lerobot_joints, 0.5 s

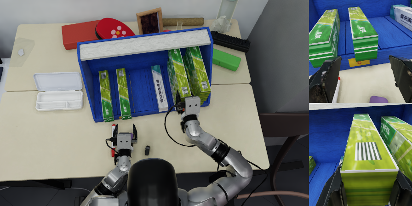R joints -46 -61 38 -22 77 9 -44, 394 -124 208, 99 14 -8, 14 -99 -3, 36. L joints -8 28 -34 -29 -24 19 42, 310 98 78, 99 1 -15, 0 -100 -6, 59. Camera -12 6 1035, 40 -3 -91, -3 -100 1
{"right_j1.pos": -45.7, "right_j2.pos": -60.6, "right_j3.pos": 37.9, "right_j4.pos": -22.0, "right_j5.pos": 77.2, "right_j6.pos": 9.5, "right_j7.pos": -43.6, "right_grip.pos": 44, "left_j1.pos": -7.6, "left_j2.pos": 27.6, "left_j3.pos": -33.9, "left_j4.pos": -28.6, "left_j5.pos": -23.9, "left_j6.pos": 19.4, "left_j7.pos": 42.2, "left_grip.pos": 73}

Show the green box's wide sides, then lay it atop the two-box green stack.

{"right_j1.pos": -47.1, "right_j2.pos": -57.5, "right_j3.pos": 39.2, "right_j4.pos": -16.6, "right_j5.pos": 74.2, "right_j6.pos": 9.3, "right_j7.pos": -42.3, "right_grip.pos": 28, "left_j1.pos": -9.9, "left_j2.pos": 18.4, "left_j3.pos": -36.1, "left_j4.pos": -20.4, "left_j5.pos": -19.7, "left_j6.pos": 14.6, "left_j7.pos": 47.7, "left_grip.pos": 74}
